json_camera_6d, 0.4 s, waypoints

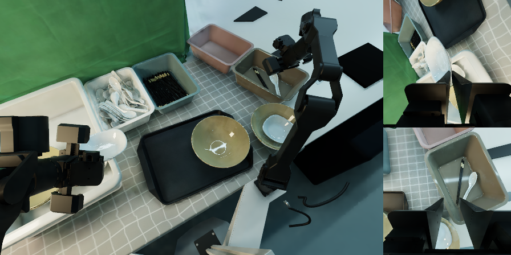R 343 -232 785, -14 18 97, 92 -34 20, 31. L -259 88 490, 4 2 100, -8 100 -2, 1. Camera 745, 0 -51 -86
{"right": {"position": [0.343, -0.232, 0.785], "rotation": [-0.366, -0.923, 0.121, 0.919, -0.339, 0.199], "gripper": 0.031}, "left": {"position": [-0.259, 0.088, 0.490], "rotation": [0.996, 0.081, -0.045, -0.082, 0.996, -0.020], "gripper": 0.001}}

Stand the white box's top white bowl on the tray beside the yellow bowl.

{"right": {"position": [0.343, -0.232, 0.785], "rotation": [-0.365, -0.923, 0.121, 0.920, -0.338, 0.198], "gripper": 0.032}, "left": {"position": [-0.253, 0.084, 0.490], "rotation": [0.995, 0.084, -0.054, -0.085, 0.996, -0.012], "gripper": 0.000}}
